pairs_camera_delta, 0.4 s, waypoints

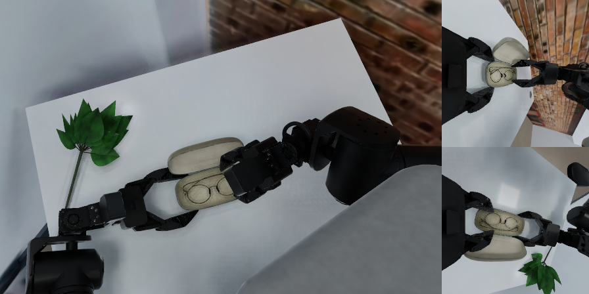R 20 74 818, -48 33 81, -47 -88 7, 54. L -62 102 834, 88 -16 44, 26 95 -18, 72. Camera 840, 0 -29 -96

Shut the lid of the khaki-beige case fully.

R: position x=+13 y=-8 z=-24 rotation rx=+0.0 ry=-0.2 rz=+0.0 grip=-1 | L: position x=+0 y=+0 z=+0 rotation rx=-0.3 ry=-0.2 rz=-0.4 grip=-18
